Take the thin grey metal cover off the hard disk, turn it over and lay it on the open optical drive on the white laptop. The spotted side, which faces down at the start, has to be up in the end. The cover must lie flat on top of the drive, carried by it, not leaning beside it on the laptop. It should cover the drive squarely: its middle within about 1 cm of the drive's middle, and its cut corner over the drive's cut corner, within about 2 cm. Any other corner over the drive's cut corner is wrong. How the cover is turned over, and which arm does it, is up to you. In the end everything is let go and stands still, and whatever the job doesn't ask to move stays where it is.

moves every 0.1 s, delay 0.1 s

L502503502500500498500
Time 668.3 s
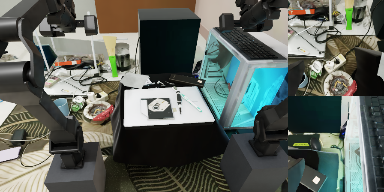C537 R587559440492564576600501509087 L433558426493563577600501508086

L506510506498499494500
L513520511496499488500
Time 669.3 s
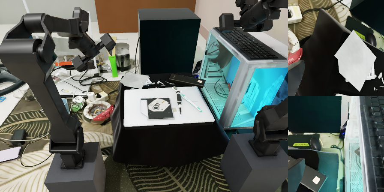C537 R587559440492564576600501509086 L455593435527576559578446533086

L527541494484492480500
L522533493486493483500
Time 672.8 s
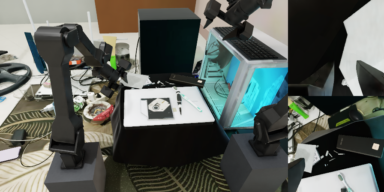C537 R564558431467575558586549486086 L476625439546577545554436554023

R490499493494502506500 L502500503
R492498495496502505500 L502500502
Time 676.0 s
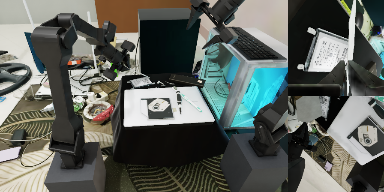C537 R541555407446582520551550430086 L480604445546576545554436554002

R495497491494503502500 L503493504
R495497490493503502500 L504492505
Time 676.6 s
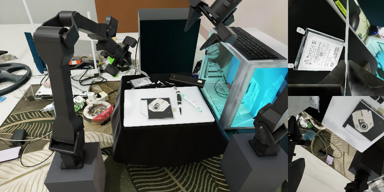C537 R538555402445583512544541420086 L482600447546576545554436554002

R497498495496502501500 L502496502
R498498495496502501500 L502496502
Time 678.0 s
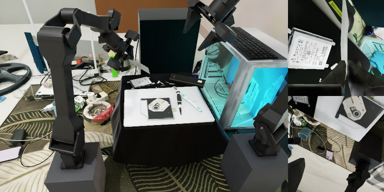C537 R536554397444583506539533414086 L485595450546577545554436554001

L502495502
L502496502
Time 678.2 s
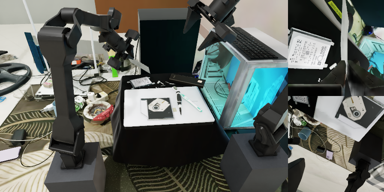C537 R536554397444583506539532414086 L485594450546576545554436554001

L502496502
L501497502
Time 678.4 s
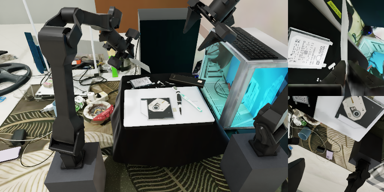C537 R536554397444583506539532414086 L486593450546577545554436554001

L500497501
hold
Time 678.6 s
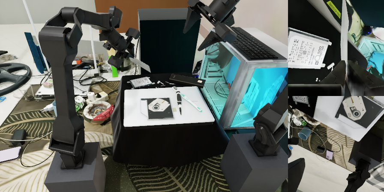C537 R536554397444583506539532414086 L486593451546577545554436554001

hold
hold
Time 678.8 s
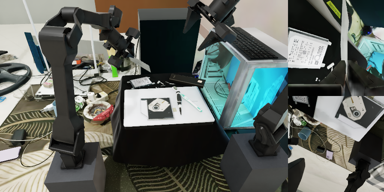C537 R536554397444583506539532414086 L486593451546576545554436554001

hold
L501498499501501500499
L505496494503504501499
L508492488507508503499
L512488481511512505499
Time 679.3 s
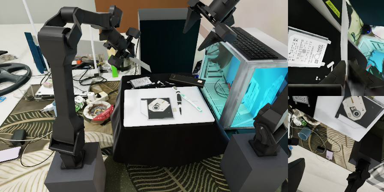C537 R536554397444583506539532414086 L487592449546576546556435551001

L514484475514515506499
L516482469517518507499
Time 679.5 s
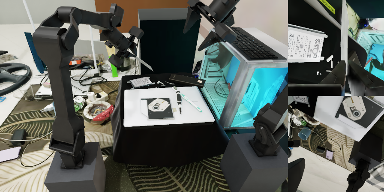C537 R536554397444583506539532414086 L490588444549573548565433536001

L517482464520520507499
L517482459522522508499
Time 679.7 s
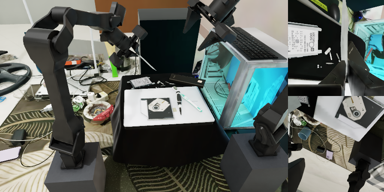C537 R536554397444583506539532414086 L494584437552569550572433518001

L515483455524523509499
L513485452526524510499
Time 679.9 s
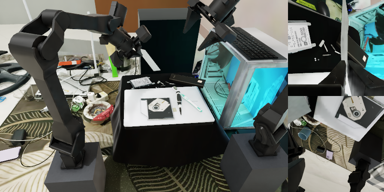C537 R536554397444583506539532414086 L497581428557564552577436494001

L511488450528524510499
L509492449530523509499
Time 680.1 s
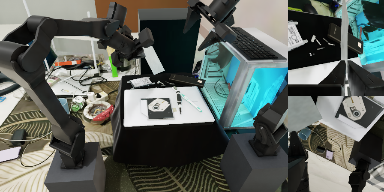C537 R536554397444583506539532414086 L499578418562557553577445469001

L507495450530523509499
L504498452531522509499
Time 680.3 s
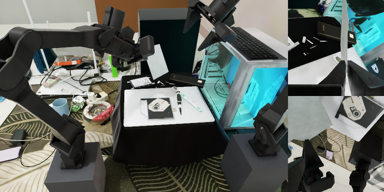C537 R536554397444583506539532414086 L501577408568550554573458447001

L502501453531520508499
L500504456530518507499
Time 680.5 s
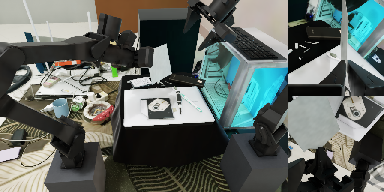C537 R536554397444583506539532414086 L501577399573542553566476429001

L499506460529517506499
L498508465527515505499
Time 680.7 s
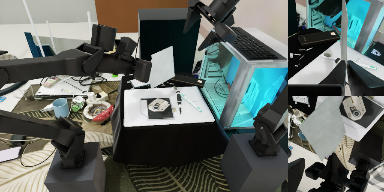C537 R536554397444583506539532414086 L501578391578535552557494418001

L498509470525512504499
L498509473523511503499
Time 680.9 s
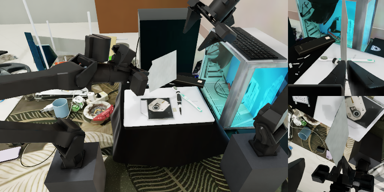C537 R536554397444583506539532414086 L501579385582528550549510413001

L498508478519509502499
L498508484516506502499
